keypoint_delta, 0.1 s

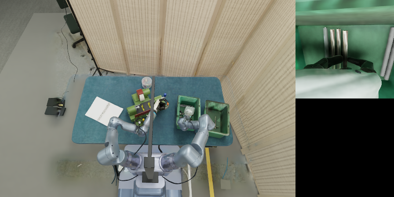R 327 1377 580, -2 98 -17, 15 18 97, 9, tips 1 107 99, -20 120 130, -26 79 87, -42 75 79, -59 69 78. L 141 1173 589, 99 0 12, -12 0 99, 22, tips 2 93 115, 21 117 144, 30 69 105, 44 68 91, 58 62 77. Camera 1407, -2 88 48, 100 2 0

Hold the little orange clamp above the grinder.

R499506499500502507497499490t500500500i500500500 L500500500502499478497499523t500500500m500500500l500500500
